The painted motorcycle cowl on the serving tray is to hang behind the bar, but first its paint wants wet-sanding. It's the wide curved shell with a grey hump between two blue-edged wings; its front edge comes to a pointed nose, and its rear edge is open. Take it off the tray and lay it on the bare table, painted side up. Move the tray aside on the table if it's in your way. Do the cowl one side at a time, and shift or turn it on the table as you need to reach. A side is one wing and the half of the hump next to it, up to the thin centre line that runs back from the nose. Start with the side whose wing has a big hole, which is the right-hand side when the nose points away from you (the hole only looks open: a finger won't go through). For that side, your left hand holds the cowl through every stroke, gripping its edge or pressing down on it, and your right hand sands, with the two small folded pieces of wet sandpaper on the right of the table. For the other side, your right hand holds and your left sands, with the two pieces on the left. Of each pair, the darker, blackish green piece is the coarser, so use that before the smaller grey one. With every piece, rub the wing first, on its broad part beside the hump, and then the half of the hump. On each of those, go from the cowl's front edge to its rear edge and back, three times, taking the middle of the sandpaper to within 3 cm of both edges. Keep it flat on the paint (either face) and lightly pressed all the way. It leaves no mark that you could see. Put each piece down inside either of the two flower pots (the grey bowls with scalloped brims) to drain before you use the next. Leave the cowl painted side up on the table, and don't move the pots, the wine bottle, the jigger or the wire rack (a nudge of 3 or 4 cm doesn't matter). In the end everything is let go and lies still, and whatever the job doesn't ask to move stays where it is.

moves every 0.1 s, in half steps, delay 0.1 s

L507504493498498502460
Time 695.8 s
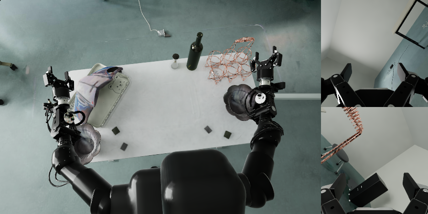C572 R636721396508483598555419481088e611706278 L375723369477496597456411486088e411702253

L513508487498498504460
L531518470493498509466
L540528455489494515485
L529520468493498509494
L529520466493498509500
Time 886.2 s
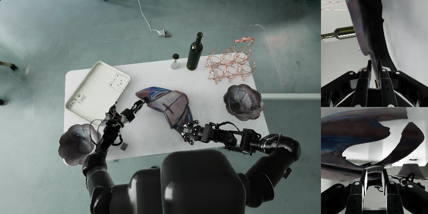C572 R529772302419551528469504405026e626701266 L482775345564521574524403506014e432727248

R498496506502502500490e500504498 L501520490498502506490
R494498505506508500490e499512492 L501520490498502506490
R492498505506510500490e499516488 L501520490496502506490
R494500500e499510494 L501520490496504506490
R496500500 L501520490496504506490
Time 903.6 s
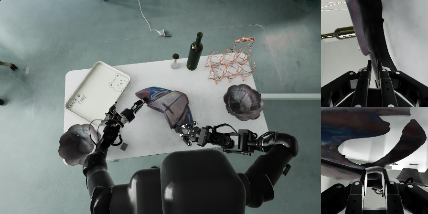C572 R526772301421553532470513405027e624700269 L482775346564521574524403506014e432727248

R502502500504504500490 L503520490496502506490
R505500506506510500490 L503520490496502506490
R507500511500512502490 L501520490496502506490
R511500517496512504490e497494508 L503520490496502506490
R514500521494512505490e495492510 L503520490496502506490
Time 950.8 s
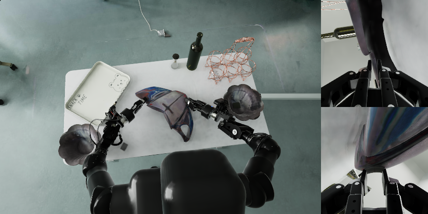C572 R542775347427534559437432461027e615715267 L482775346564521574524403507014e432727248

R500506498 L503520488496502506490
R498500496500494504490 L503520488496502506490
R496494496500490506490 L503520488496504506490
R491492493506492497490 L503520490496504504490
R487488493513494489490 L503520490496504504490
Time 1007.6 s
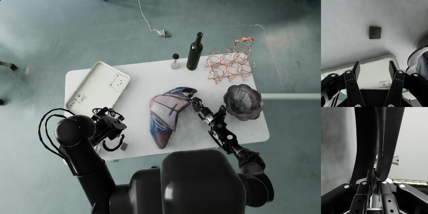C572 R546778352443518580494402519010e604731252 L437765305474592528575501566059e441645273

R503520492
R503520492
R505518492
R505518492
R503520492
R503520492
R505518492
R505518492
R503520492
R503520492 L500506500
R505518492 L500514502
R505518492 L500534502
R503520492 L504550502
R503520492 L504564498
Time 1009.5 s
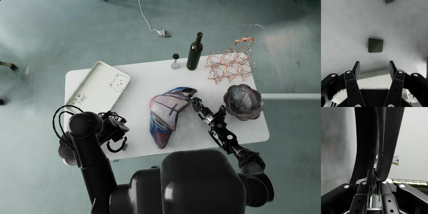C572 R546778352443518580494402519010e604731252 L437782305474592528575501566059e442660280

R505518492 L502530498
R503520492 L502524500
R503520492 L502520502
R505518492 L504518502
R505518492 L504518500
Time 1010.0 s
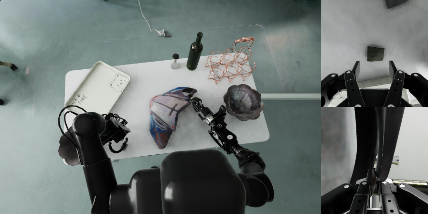C572 R546778352443518580494402519010e604731252 L438789305474592528575502566059e442666282

R503518492 L502512500
R503520492 L502512500e514510505
R505520492 L502514502e516512505
R505518492 L502514500
R505518492 L502508498500500500460
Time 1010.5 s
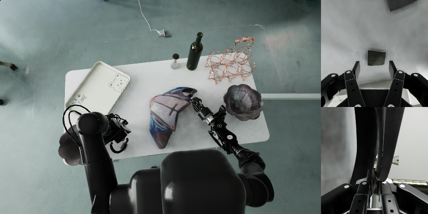C572 R546778352443518580494402519010e604731252 L438792305474592528575501566059e444669283

R503520492 L502504498500500500460
R503520492 L500502500500500500460
R505518492 L502502500498500500471
R505518492 L500504496498498500482
R503520492 L502504496
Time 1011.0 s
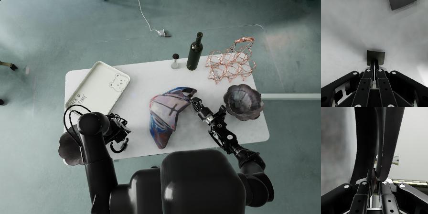C572 R546778352443518580494402519010e604731252 L438792306474592529575501566002e444669283

R503520492 L502504496
R505518492 L502504496
R505518492 L502504496
R503520492 L502502496
R503520492 L502504496
R505518492 L502504496
R505518492 L502502496
R503520492 L502504496
R503520492 L502504496
R505518492 L502504496
R505518492 L502504496
R503520492 L502504496
R503520492 L502502496
R505518492 L502502496
R505518492 L502504496
R503520492 L502504496
R503520492 L502490496498500500540
R505518492 L502476496498500500540
R505518492 L500456500500500500540
R503520492 L498442502500500500532
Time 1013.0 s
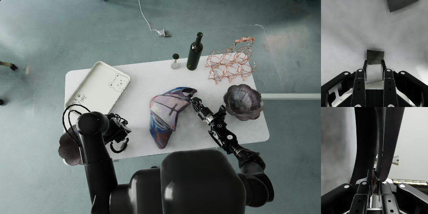C572 R546778352443518580494402519010e604731252 L438789305474592528575502566034e444666283

R503520492 L498438504500500500519
R505518492 L498438506502500500509
R505518492 L498438504
R503520492 L498438504
R503520492 L498438506
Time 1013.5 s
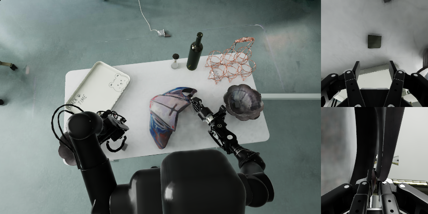C572 R546778352443518580494402519010e604731252 L438775305474593527575502566059e443653278

R505518492 L498438506
R505518492 L500462504
R503518492 L500484504
R503520492
R505520492
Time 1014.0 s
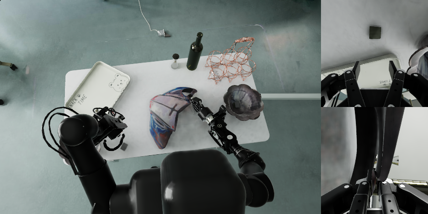C572 R546778352443518580494402519010e604731252 L438765305474592528575501566059e443644274

R505518492
R505518492
R505520492
R503520492
R505518492
R505518492
R503520492
R503520492
R505518492
R505518492 L500508500
R503520492 L500516500
R503520492 L502534502
R505518492 L504548504
R505518492 L506564500
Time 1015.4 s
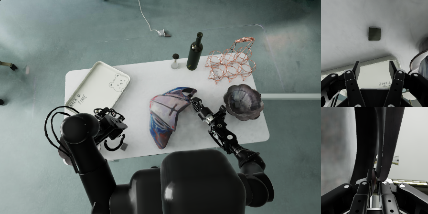C572 R546778352443519580494402519010e604731252 L437770305474592528575502566059e443648276

R503520492 L506570499
R503520492 L504552496
R505518492 L504542498
R505518492 L504540502
R503520492 L504540500
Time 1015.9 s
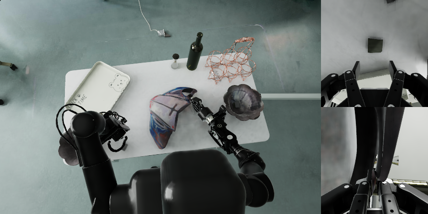C572 R546778352443519580494402519010e604731252 L438782306473592528575502566059e444660281

R503520492 L504530500
R505518492 L504522502
R505518492 L504520502
R503520492 L504518502
R503520492 L506518500
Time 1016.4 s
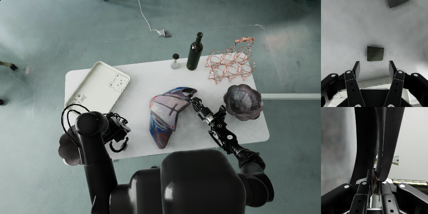C572 R546778352443519580494402519010e604731252 L438789305473592527575502566059e444666283

R505518492 L504512502
R505518492 L504512500
R503520492 L504514502
R503520492 L504514502
R505518492 L504508502500500500460
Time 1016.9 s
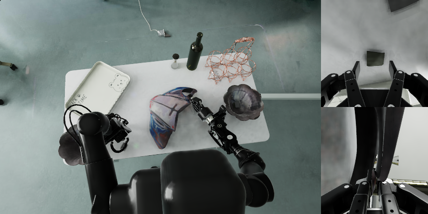C572 R546778352443519580494402519010e604731252 L438792305473592527575502566059e445669283

R505518492 L504502502500500500460
R503520492 L504500500500500500460
R503520492 L502502500500500500471
R505518492 L500504496500500500479
R505518492 L504504496500500498495
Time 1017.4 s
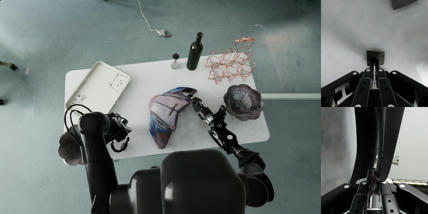C572 R546778352443519580494402519010e604731252 L438792306473592528575502566003e445670283

R503520492 L504504496
R503520492 L504504496
R505518492 L504504496
R505518492 L504502496
R503520492 L504502496
R503520492 L504504496
R505518492 L504504496
R505518492 L504502496
R503520492 L504502496
R503520492 L504504496
R505518492 L504504496
R505518492 L504502496
R503520492 L504502496
R503520492 L504504496
R505518492 L504504496
R505518492 L504502496
R503520492 L504490496498500500540
R503520492 L504476496498500500540
R505518492 L502454502502500498540
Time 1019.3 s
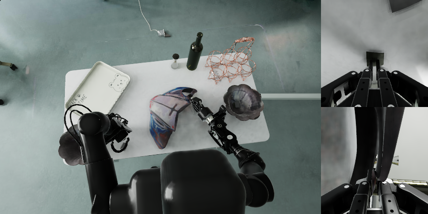C572 R546778352443518580494402519010e604731252 L438791305473592527575503566018e445668283

R505518492 L498442506502500498532
R503520492 L495438508502500500520
R503520492 L497436510502500502509
R505518492 L498436506
R505518492 L498436506
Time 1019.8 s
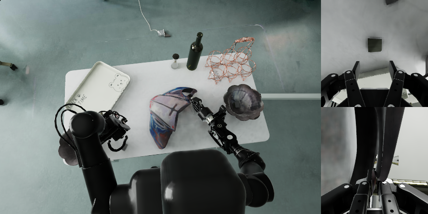C572 R546778352443518580494402519010e604731252 L439778305474593527575503566059e444656280

R503520492 L498436506
R503520492 L497436508
R505518492 L497460508
R505518492 L497484508
R503520492
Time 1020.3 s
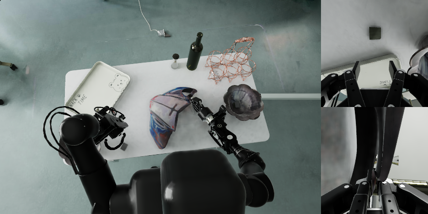C572 R546778352443518580494402519010e604731252 L438766306473592527575502566059e444645274

R503520492
R505518492
R505518492
R503518492
R503520492
R505520492
R505518492
R505518492
R505520492
R503520492
R505518492 L500508500
R505518492 L500514500
R503520492 L504534500
R503520492 L506550500
R505518492 L504566496
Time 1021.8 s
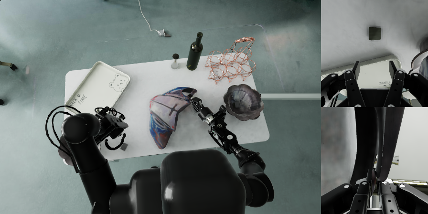C572 R546778352443518580494402519010e604731252 L438769306473592528575502566059e444648276

R505518492 L504570496
R503520492 L504552496
R503520492 L506544497
R505518492 L506542500
R505518492 L506540499
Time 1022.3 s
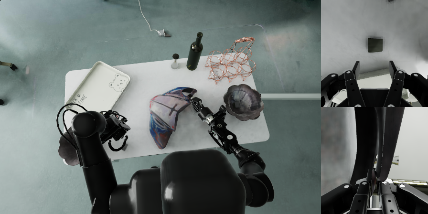C572 R546778352443519580494402519010e604731252 L438782306473592528575502566059e444660281

R503520492 L504530498
R503520492 L504524498
R505518492 L504522500
R505518492 L506520500
R503520492 L506518500
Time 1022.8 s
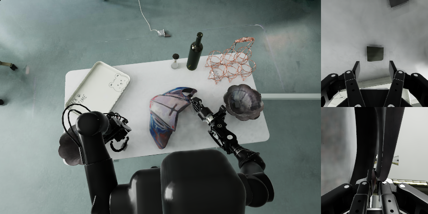C572 R546778352443519580494402519010e604731252 L438789306473592527575503566059e445666283

R503520492 L506512500
R505518492 L504512500
R505518492 L504514500
R503520492 L504514500
R503520492 L504508500500500498460
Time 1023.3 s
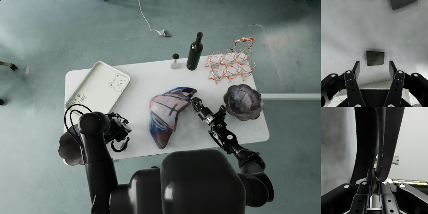C572 R546778352443518580494402519010e604731252 L438792306473592527575503566059e445669283

R505518492 L506504500500500498460
R505518492 L506502500500500498460
R503520492 L504502500500500498471
R503520492 L502504496500500500482
R505518492 L506504497
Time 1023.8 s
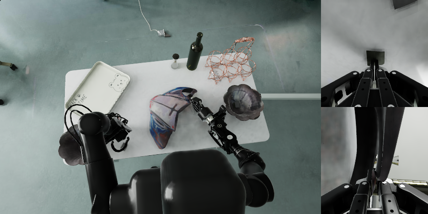C572 R546778352443518580494402519010e604731252 L438792307473592528575502566002e445670283

R505518492 L504504496
R503520492 L504504496
R503520492 L504504496
R505518492 L504504496
R505518492 L504504496
R503520492 L504504496
R503520492 L504504496
R505518492 L504504496
R505518492 L504504496
R503520492 L504504496
R503520492 L504504496
R505518492 L504504496
R505518492 L504504496
R503520492 L504504496
R503520492 L504504496
R505518492 L504504496
R505518492 L504490496498500498540
R503520492 L504476496498500498540
R505520492 L502456500500500500540
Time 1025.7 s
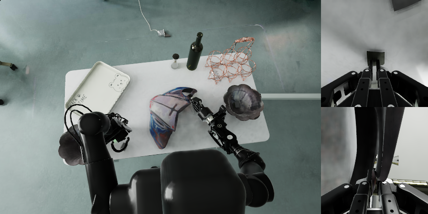C572 R546778352443518580494402519010e604731252 L439791306473592528575502566019e445668283

R505518492 L500444502502500500532
R505518492 L500438504500500500520
R505520492 L498438504500500500509
R505520492 L498438506
R505518492 L498438502
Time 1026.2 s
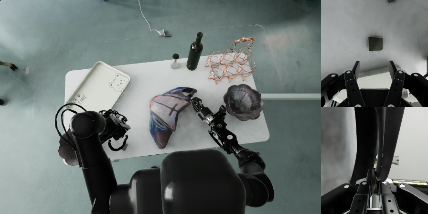C572 R546778352443518580494402519010e604731252 L439777306473592527575502566059e444656280

R505518492 L500438504
R505520492 L500438504
R505520492 L500462504
R505518492 L500486504
R505518492
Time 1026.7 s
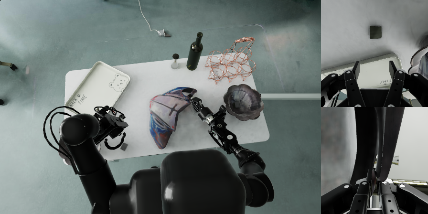C572 R546778352443518580494402519010e604731252 L438765306473592528575502566060e444645275

R505520492
R505520492
R505518492
R505518492
R505520492
R503520492
R505518492
R505518492
R505520492
R505520492
R505518492 L500506500
R505518492 L500514500
R505520492 L502534500
R505520492 L504550502
R505518492 L504564500
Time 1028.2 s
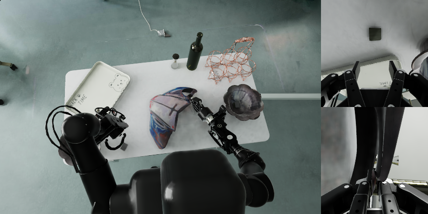C572 R546778352443518580494402519010e604731252 L438770306473592528575502566060e444648276

R505518492 L502570500
R505520492 L502550498
R505520492 L504542498
R505518492 L504540502
R505518492 L504540500
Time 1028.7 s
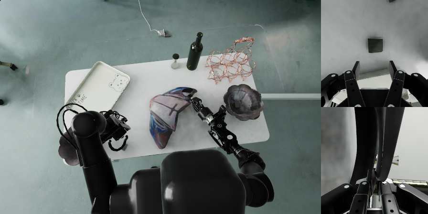C572 R546778352443518580494402519010e604731252 L438782306473592528575502566060e444660281

R505520492 L504530500
R505520492 L504522502
R505518492 L504520502
R505518492 L504518502
R505520492 L504518502
